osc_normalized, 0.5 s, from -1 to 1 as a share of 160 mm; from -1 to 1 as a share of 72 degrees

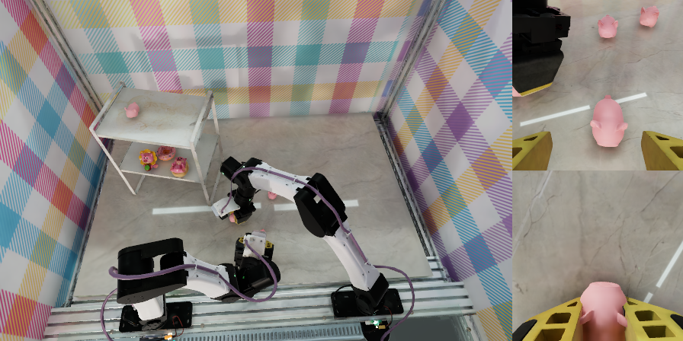R 300 73 17, -19 30 -93, 86 50 -1, 22. L 189 7 57, 87 -22 -45, -26 -97 -2, 58. Camera -161 28 977, 56 -3 -83, -6 -100 0

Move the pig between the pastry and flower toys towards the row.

[0.000, 0.000, 0.000, 0.000, 0.000, 0.000, 0.21, 0.003, 0.003, 0.000, -0.001, -0.003, 0.003, -0.25]
